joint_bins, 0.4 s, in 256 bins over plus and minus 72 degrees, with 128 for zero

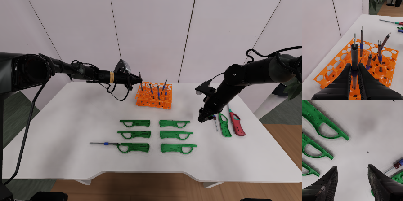R joints 10 100 -58 5 44 -33, 321 -227 91, 9 9 -99, 68 -74 -1, 46. L joints -6 133 -91 88 -55 -53, 514 72 145, 38 -86 -35, -92 -39 -4, 9. Camera 22 2 479, 71 1 -70, 2 -100 1

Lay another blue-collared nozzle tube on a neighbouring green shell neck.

128 128 128 128 128 128 119 128 128 128 128 128 128 0
